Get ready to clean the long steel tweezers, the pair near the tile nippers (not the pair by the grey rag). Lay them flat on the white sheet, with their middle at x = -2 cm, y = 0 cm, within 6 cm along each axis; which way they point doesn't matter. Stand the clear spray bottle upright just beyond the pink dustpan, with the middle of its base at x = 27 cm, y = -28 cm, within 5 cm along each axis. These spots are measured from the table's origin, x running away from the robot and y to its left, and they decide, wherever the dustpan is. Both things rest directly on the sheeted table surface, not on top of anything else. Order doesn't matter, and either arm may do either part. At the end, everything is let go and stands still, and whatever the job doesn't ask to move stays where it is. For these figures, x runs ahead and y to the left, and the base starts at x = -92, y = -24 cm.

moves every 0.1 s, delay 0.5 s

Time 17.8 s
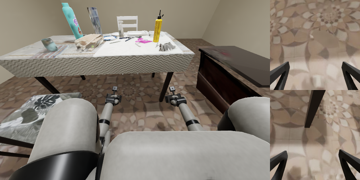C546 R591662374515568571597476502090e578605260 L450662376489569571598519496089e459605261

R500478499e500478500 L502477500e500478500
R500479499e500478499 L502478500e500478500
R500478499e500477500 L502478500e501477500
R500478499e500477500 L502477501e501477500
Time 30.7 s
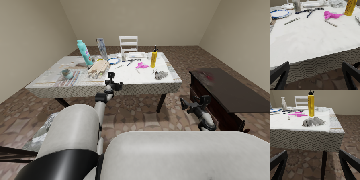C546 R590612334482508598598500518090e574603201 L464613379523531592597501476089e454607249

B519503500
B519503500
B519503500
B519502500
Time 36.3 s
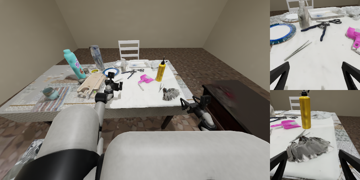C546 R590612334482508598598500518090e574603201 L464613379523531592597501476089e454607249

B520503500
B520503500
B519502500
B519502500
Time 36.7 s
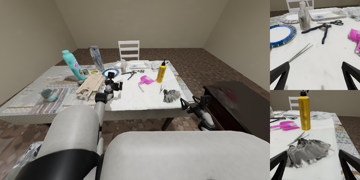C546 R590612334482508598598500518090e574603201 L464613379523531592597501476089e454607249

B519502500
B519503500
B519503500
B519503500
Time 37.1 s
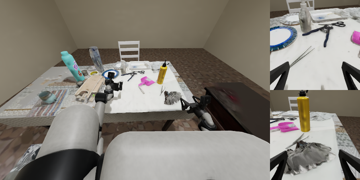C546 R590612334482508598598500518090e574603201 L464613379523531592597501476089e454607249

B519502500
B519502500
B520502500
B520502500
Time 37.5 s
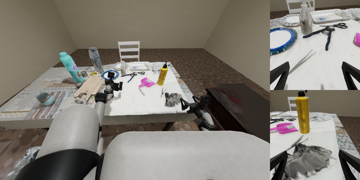C546 R590612334482508598598500518090e574603201 L464613379523531592597501476089e454607249

B520503500
B519503500
B519503500
B519502500
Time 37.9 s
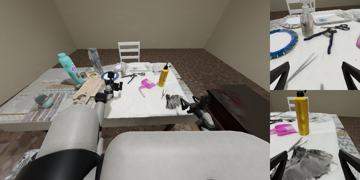C546 R590612334482508598598500518090e574603201 L464613379523531592597501476089e454607249

B519502500
B519502500
B519503500
B519503500
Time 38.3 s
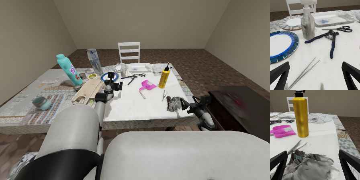C546 R590612334482508598598500518090e574603201 L464613379523531592597501476089e454607249

B520503500
B520502500
B520502500
B519502500
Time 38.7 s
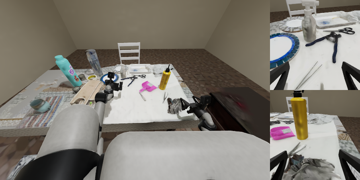C546 R590612334482508598598500518090e574603201 L464613379523531592597501476089e454607249

B519502500
B519503500
B519503500
B520503500
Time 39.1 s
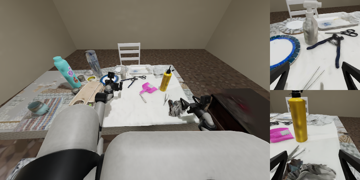C546 R590612334482508598598500518090e574603201 L464613379523531592597501476089e454607249

B519502500
B519502500
B519502500
B519503500
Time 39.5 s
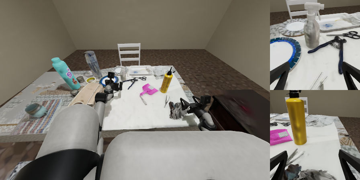C546 R590612334482508598598500518090e574603201 L464613379523531592597501476089e454607249

B520503500
B520503500
B520502500
B519502500
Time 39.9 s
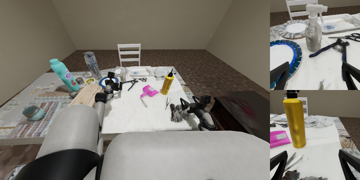C546 R590612334482508598598500518090e574603201 L464613379523531592597501476089e454607249

B519502500
B514502500
B509502500
B505501500
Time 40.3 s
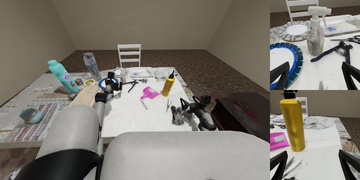C546 R590612334482508598598500518090e574603201 L464613379523531592597501476089e454607249

hold
hold
hold
hold
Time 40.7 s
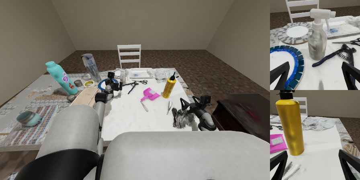C546 R590612334482508598598500518090e574603201 L464613379523531592597501476089e454607248

L504503510
L507508519501501499500
L510511529501502499500
L511508533
L509502525502502500500
L509499521
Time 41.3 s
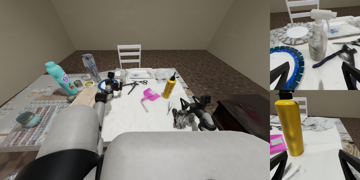C546 R590612334482508598598500518090e574603201 L464614380523532592597500476089e454606251

L508504522
L510505525
L510502527
L509500526
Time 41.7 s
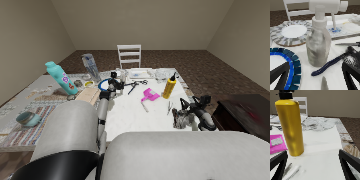C546 R590612334482508598598500518090e574603201 L467620390525531592597499474089e456604259

L511500524
L508498514501501500494
L506495506501501500494
L503496502501501501488
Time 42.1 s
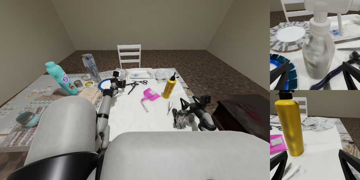C546 R590612334482508598598500518090e574603201 L469624399525531592597499474089e459602267

L503497501500501501488
L503496501501501501488
L503496501501500500488
L502498501500500500488
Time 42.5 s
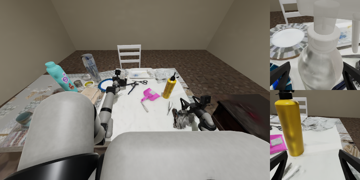C546 R590612334482508598598500518090e574603201 L471625405525531592597499474083e461599273

L502498501500500500488
L502497501501500501488
L502497501501500501494
L501498501500500500494
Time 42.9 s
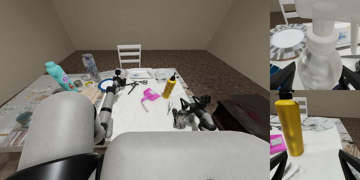C546 R590612334482508598598500518090e574603201 L471625405525531592597499474063e461599273

L501488501500500500494
L502477501501500500504
L501469501
L501468502
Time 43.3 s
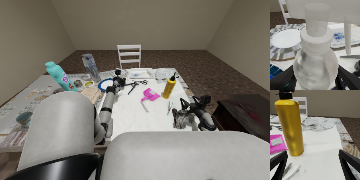C546 R590612334482508598598500518090e574603201 L471625405525531592597499474057e461599273

L500480501
L500488502
L501492502
L501493502
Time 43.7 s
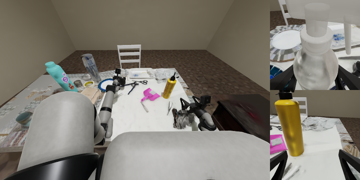C546 R590612334482508598598500518090e574603201 L472619405525531592596499474057e461599273

L501492502
L501493502
L501492502
L501492502
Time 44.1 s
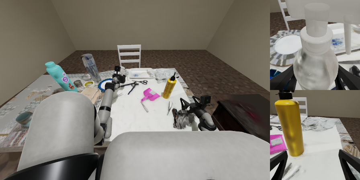C546 R590612334482508598598500518090e574603201 L472616404525531592596499474057e460599273

L501492502
L501492502
L501492502
L501493502
L500495502
L500496501
L501498500
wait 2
L509499499500502500500
L518499498500503500500
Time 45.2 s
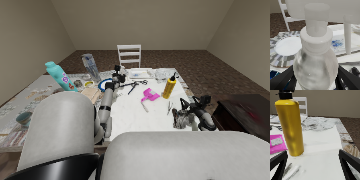C546 R590612334482508598598500518090e574603201 L472615405525530592596500474057e460598273

L535499495499505500500
L545499494500506500500
L554500493500508500500
L553501493500508501500
L552501492500507501500
L552500493500507500500
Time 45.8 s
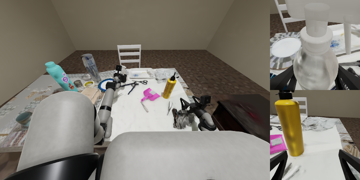C546 R590612334482508598598500518090e574603201 L478614404528531591595500470057e461599273

L553500493500508500500
L553500494500508501500
L553499495500507501500
L554497495501507500500
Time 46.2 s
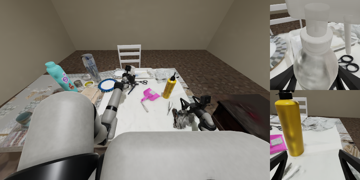C546 R590612334482508598598500518090e574603201 L498615402538531587592500461057e465599274

L555495495501507499500
L554495495501508500500
L550497495501508500500
L548498495501507500500
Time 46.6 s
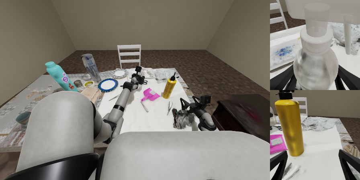C546 R590612334482508598598500518090e574603201 L522616398548532582586499450057e471598276

L531509497501504500500
L516518499
L504521500
L500517499
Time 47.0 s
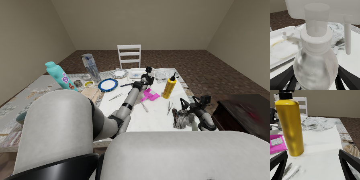C546 R590612334482508598598500518090e574603201 L543616396556532576581499441057e479596280

L502509499
L504505500
L503504499
L502501499
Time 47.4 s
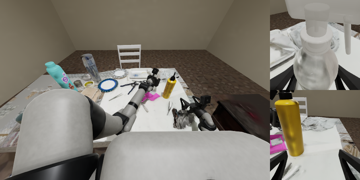C546 R590612334482508598598500518090e574603201 L551622395559532575579500438057e484594282

L502502499
L502502499
L502500499
hold
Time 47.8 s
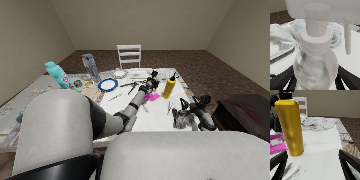C546 R590612334482508598598500518090e574603201 L551625395559531575579500438057e484594282

L502501499
L501502499
L502501499
hold
L502500499
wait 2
L501501499500501500534
L501501499500501500534
L501501499500501500523
L500502499
L500502499
L499503499
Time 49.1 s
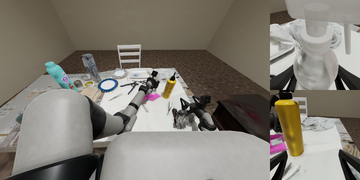C546 R590612334482508598598500518090e574603201 L552625395559531575578500438062e485594282

L499503499
L493499491
L487494483
L478491472
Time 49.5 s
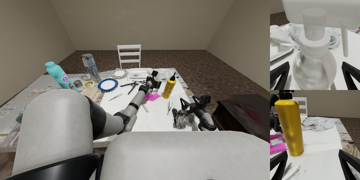C546 R590612334482508598598500518090e574603201 L552624395560530574578499437089e483595281

L472496463497499501500
L465500463497499502500
L463501466497500503500
L458506472491502508494
L454510477486504512494
L448510484486504515491
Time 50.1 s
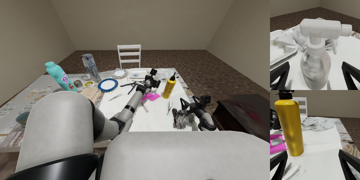C546 R590612334482508598598500518090e574603201 L547616389560528575578501437089e477598276

L449507487488504515495
L449509486487505514492
L447511486486505514495
L446509487486504515491
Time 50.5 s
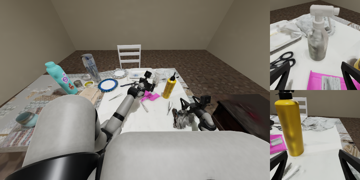C546 R590612334482508598598500518090e574603201 L530617375559542569576500435083e461601267

L447507487486504515494
L447506487486504514491
L445507488487504515495
L443509487486504515492
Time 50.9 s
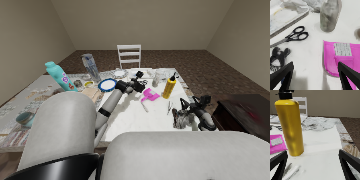C546 R590612334482508598598500518090e574603201 L510620370553564556572503430072e446593269

L443510486486503515495
L443507487487502515491
L444505489487503515495
L455504492490502512495
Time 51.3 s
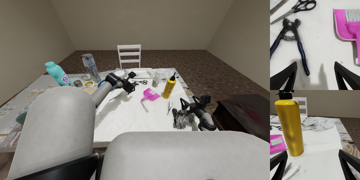C546 R590612334482508598598500518090e574603201 L492621366543580542567503426062e435582271

L465500496494501509500
L483500498497501504500
L492501498
L496502498
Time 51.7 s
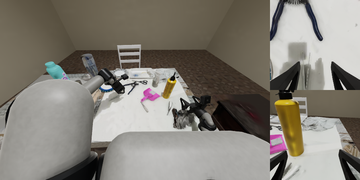C546 R590612334482508598598500518090e574603201 L473625360529593523561500421051e426567274

L496502498
L497502498
L497502498
L497502498
